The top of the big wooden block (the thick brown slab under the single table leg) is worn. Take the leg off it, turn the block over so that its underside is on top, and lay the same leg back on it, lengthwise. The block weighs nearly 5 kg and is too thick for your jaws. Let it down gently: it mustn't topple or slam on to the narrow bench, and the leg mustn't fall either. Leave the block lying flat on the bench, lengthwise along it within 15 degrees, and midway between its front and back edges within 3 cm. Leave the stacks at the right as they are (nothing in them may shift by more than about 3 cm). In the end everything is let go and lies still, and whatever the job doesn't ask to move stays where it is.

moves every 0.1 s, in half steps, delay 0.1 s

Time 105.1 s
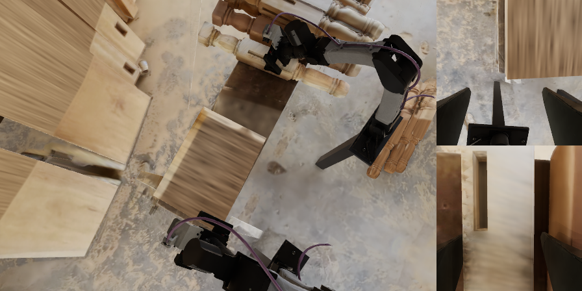C578 R546799406434570529541501591086 L488737247452579538550489586087

R491496502
R497496503
R500500500
hold
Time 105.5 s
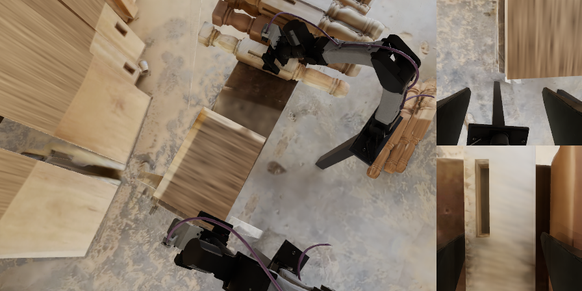C578 R545798406434569529541501591086 L488737247452579538550489586087

hold
R500502500500498500460
R500502500500498500460
R500502500500500500460
R503500503502500499460
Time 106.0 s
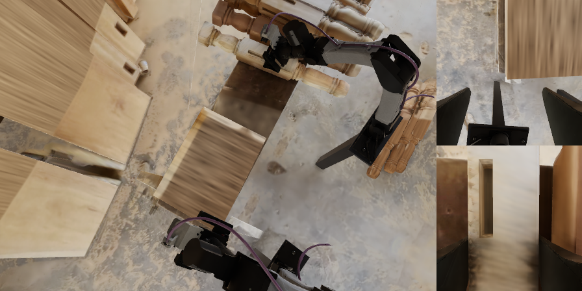C578 R545798406433569529541502591066 L488737247452579538550489586087

R503502503500500500460
R503502503500500500460
R503492503
R501482502
R504464499
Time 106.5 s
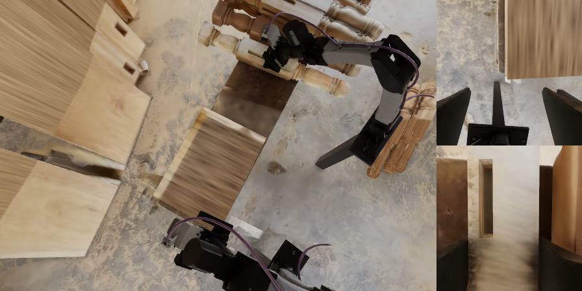C578 R545798406434569528541502591066 L488737247452579538550489586087

R509446498
R510436497
R513426497504502505490
R506426500505502509490
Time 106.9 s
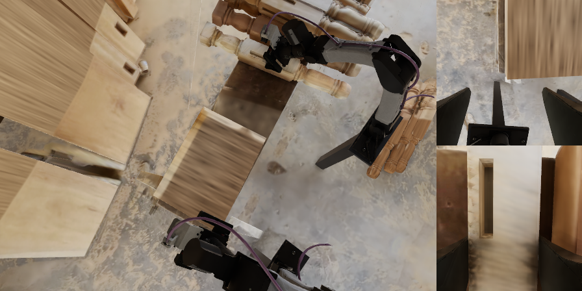C578 R547799404438574526540502591066 L488737247452579538550489586087

R497426505508502512490
R491426511510500515490
R491426511509500516490
R491426511510500515490
R491426511510500515490
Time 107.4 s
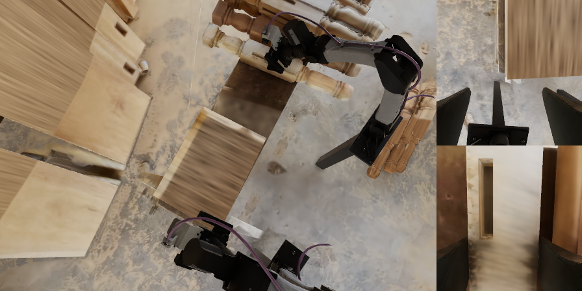C578 R548799403439575525541502591066 L488737247452579538550489586087

R488428510509500516490
R485430513510500518490
R482432513512500516490
R482438510512500516490
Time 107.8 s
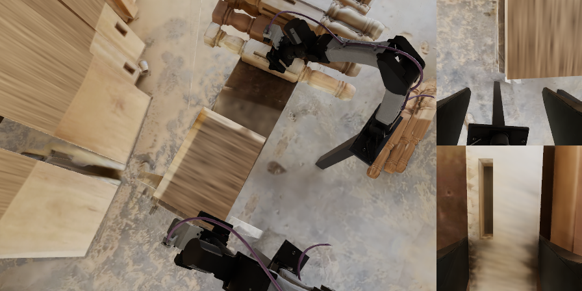C578 R549795404439574526542502591066 L488737247452579538550489586087

R482456507508498512490
R487478503504498507490
R493498498
R493504498
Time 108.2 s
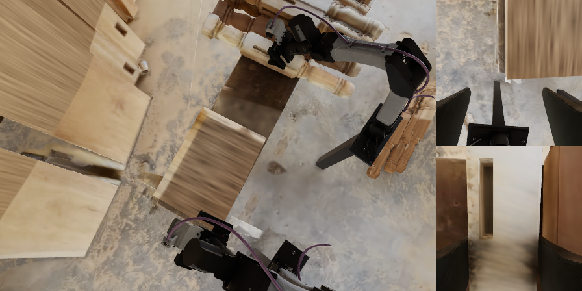C578 R548789405435570529541501591066 L488737247452579538550489586087

R494504500
R493492498
R490480498
R485450497
R475418495503498503490
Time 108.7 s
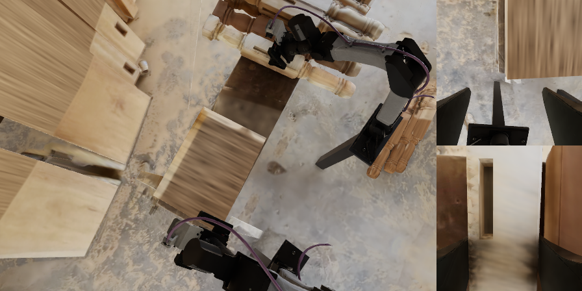C578 R549789404437572527541502591066 L488737247452579538550489586087

R459398477505490506490
R451386458508482509490
R451404437509474511490
R455426426508468509490
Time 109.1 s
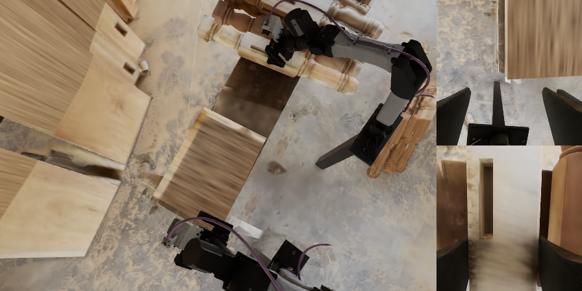C578 R543777398435572523536503593066 L488737247452579538550489586087

R462450425505468506490
R466466421504466505490
R468468420504464505490
R468464420504464505490
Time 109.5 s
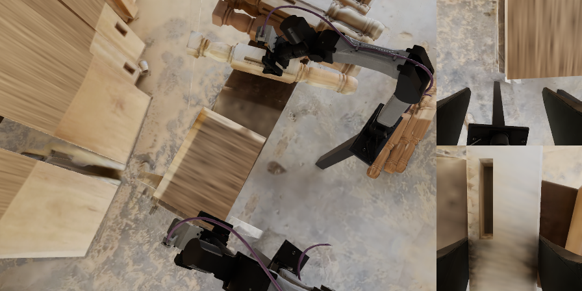C578 R538773386431572512520503598066 L488737247452579538550489586087

R465460417505460506490
R460456416505458509490
R462456428506460510490
R462464425505458509490
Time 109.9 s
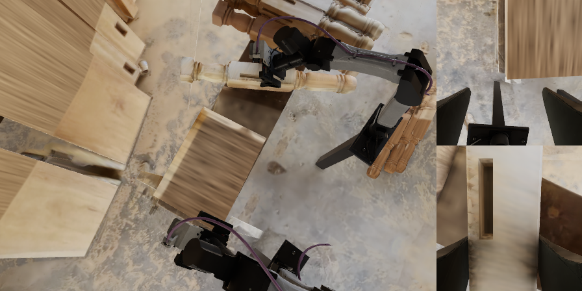C578 R533771373430572499502503600066 L488737247452579538550489586087

R461474420504454507490
R471482438502462506490
R465492432500456503490
R460504426500452500490
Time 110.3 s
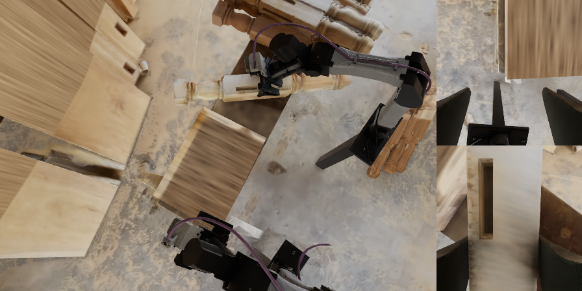C578 R529765362429569487483502599066 L488737247452579538550489586087

R465512443500462500490
R461522430499456498490
R463526421496452495490
R468526438497460497490
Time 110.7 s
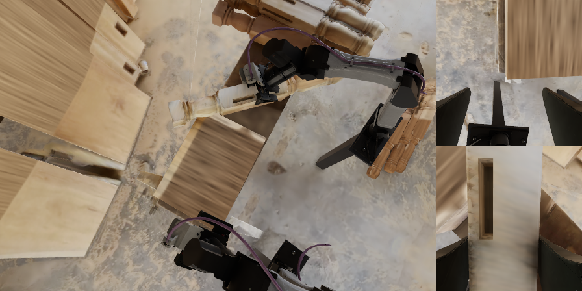C578 R524764354433570475466501594066 L488737247452579538550489586087

R464522428497456500490
R463518421496450498490
R468518435496458498490
R465520425496454501490
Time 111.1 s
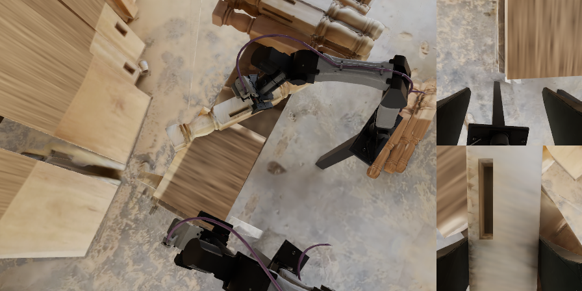C578 R519764344438570464449500586066 L488737247452579538550489586087

R467520415494450500490
R473522431493458498490
R471522420492452499490
R471522414492448497490
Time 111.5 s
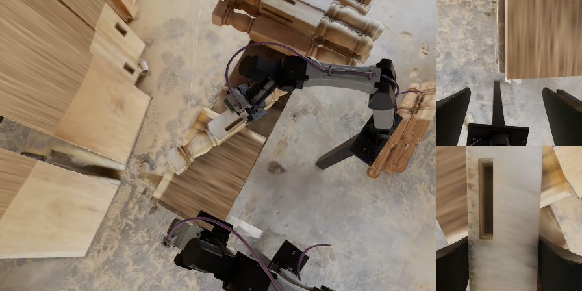C578 R514764335446571454435500576066 L488737247452579538550489586087

R476522429492458499490
R469526418491454502490
R473526410490452498490
R477524427490460498490
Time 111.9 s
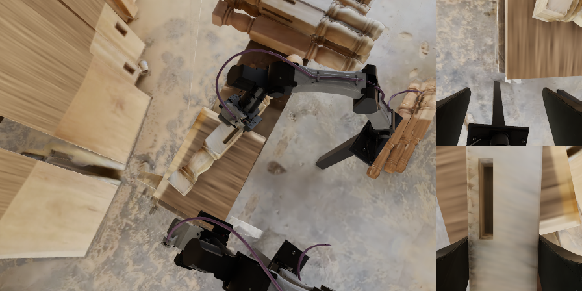C578 R510763327456572446422500563066 L488737247452579538550489586087

R475534419489464499490
R479538418488470495490
R484536432488476495490
R487544432488480495490
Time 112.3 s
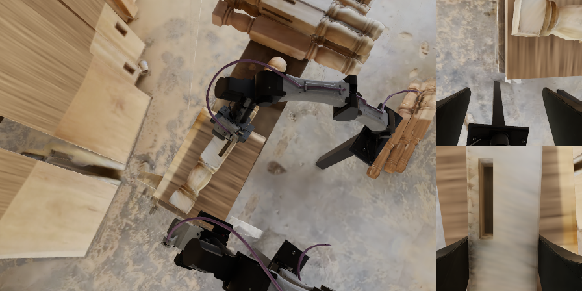C578 R504765318461571442416497553066 L488737247452579538550489586087

R492546438488484492490
R493546443487488490490
R499542453488490489490
R503544458487492488490
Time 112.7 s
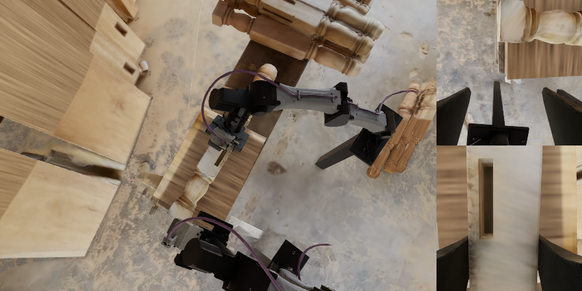C578 R501767312462571440414496550066 L488737247452579538550489586087

R503544463488492489490
R503544466488492489490
R511552467490492485490
R515560469490492482490
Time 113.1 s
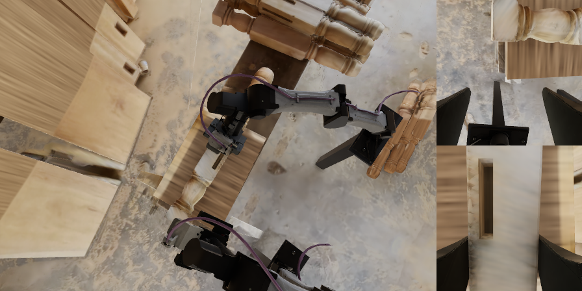C578 R499767310460569440414494551066 L488737247452579538550489586087

R516568470490492482490
R522564473490492482490
R526550475490492482490
R527526477491492487490
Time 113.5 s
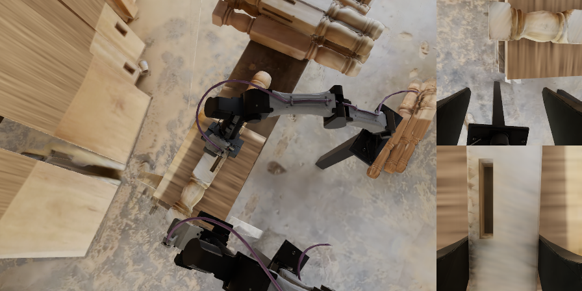C578 R498775309462570440414496551066 L488737247452579538550489586087

R526514478491492489490
R526514478490492488490
R526514478490492488490
R526514478491492489490
R526514478491492489490
R526514478490492488490
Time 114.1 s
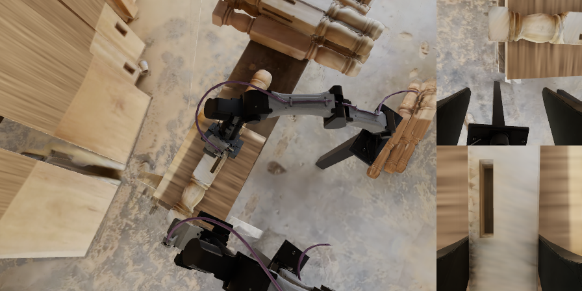C578 R498775309462570440414497551066 L488737247452579538550489586087

R526514478491492489490
R521512482492494491490
R514512485495496494490
R508510491
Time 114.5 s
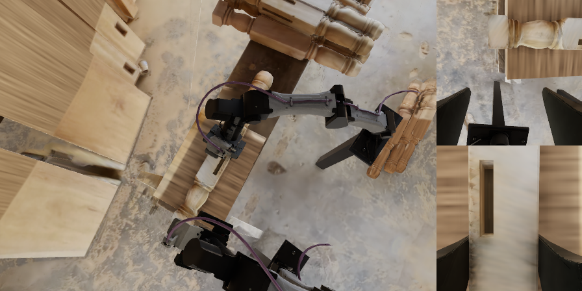C578 R500775308465569436413501549066 L488737247452579538550489586087

R505510493
R505510493
R503510495
R503510495
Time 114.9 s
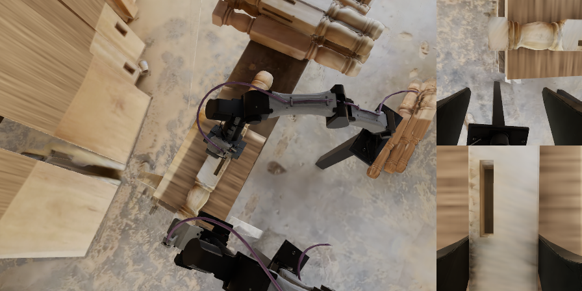C578 R501775307465569436412501548066 L488737247452579538550489586087

R503506495499498496522
R503504495499498496522
R502502496500500497519
R492522515509506498500
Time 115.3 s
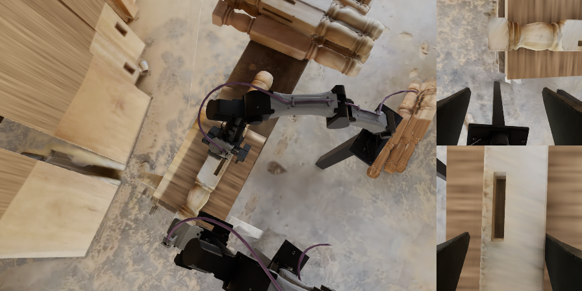C578 R502771304467565431411502545087 L488737247452579538550489586087

R493532522509508495500
R491536523510508494500
R496536532513510491500
R500528540513512491500
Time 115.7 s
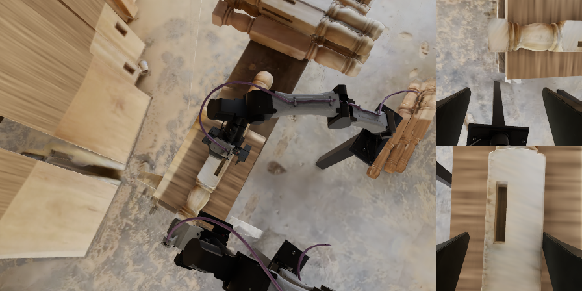C578 R502769303467563430410502544087 L488737247452579538550489586087

R505506551512516492500
R511484565512520492500
R521458580512526492500
R524436593512530495500
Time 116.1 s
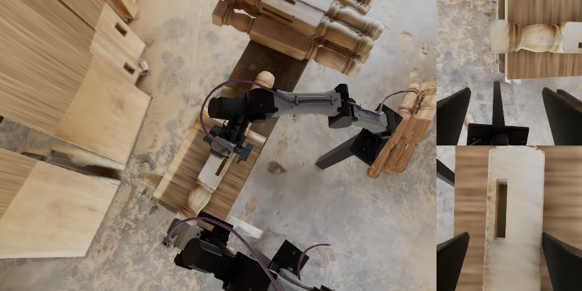C578 R505766306467565432412505547087 L488737247452579538550489586087

R541424594511540498500
R551428590513546500500
R579444580513554494500
R589462573512558490500
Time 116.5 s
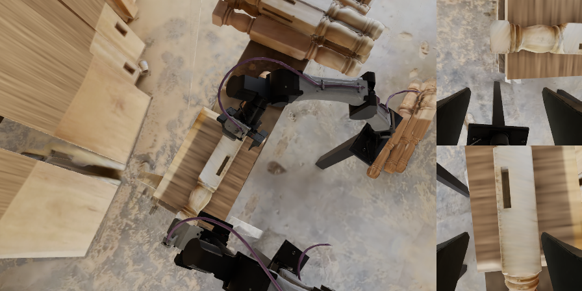C578 R515747314454563437420501560087 L488737247452579538550489586087

R574492568511554485500
R550510565511550485500
R515536561513538484500
R497550555511530482500
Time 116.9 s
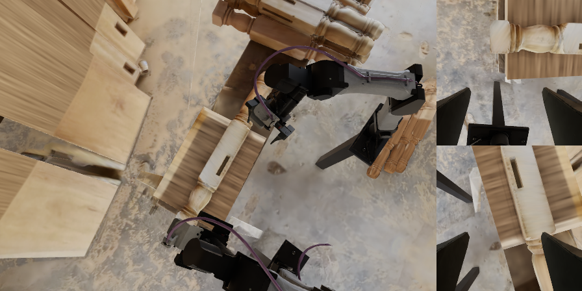C578 R529737317444562445431502572087 L488737247452579538550489586087

R485556550513524484500
R484554548512520487500
R485550547514518488500
R484548546514518488500
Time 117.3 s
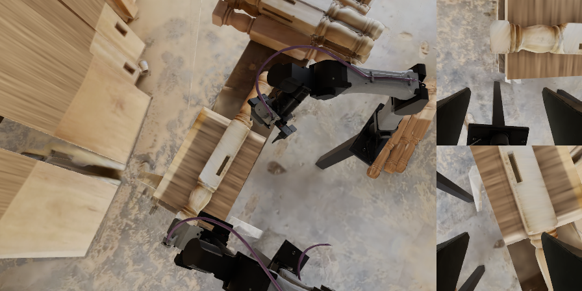C578 R529739318444564447434503575087 L488737247452579538550489586087

R484542540512514490500
R487538527509510492500
R489532518508506493500
R495520510505504496500
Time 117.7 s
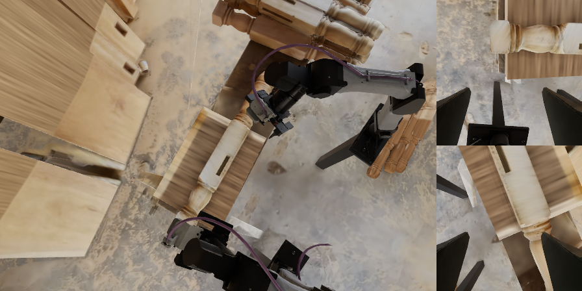C578 R527743323443568454438502579087 L488737247452579538550489586087

R495506504
hold
hold
hold
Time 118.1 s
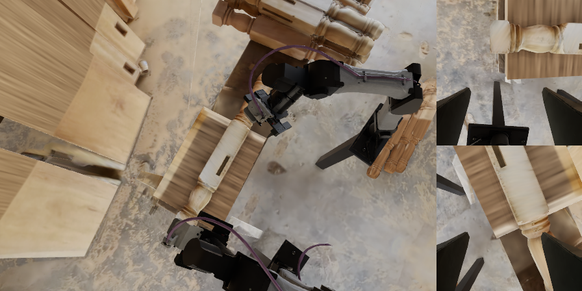C578 R527745324444569455439502579087 L488737247452579538550489586087

R499496498
R500496497
hold
hold
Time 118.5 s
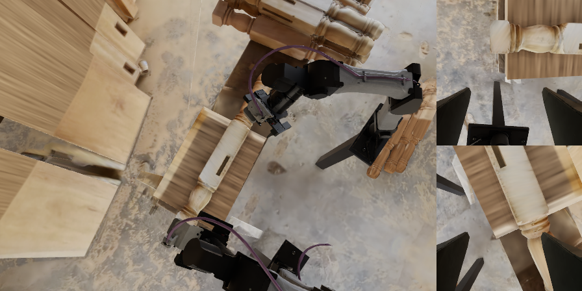C578 R527745324443569455439501579087 L488737247452579538550489586087

hold
hold
hold
hold
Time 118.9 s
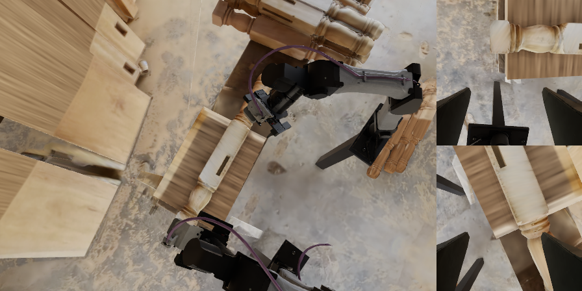C578 R527745324443569455439501579087 L488737247452579538550489586087

hold
hold
hold
hold
